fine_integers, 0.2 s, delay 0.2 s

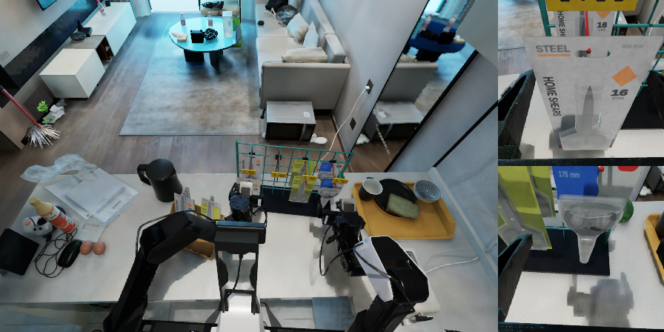R 408 -313 272, 94 -5 -33, -5 -100 0, 100. L 449 2 302, 97 -5 -23, -5 -100 0, 88. Camera -43 -19 1051, 62 2 -79, 6 -100 1
40791,-31336,27229,25369,-656,17948,10042,44916,207,30183,24371,-672,19308,8758

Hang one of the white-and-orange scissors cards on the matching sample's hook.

40790,-31338,27207,25367,-654,17947,10052,45786,310,29415,24419,-681,19286,4715
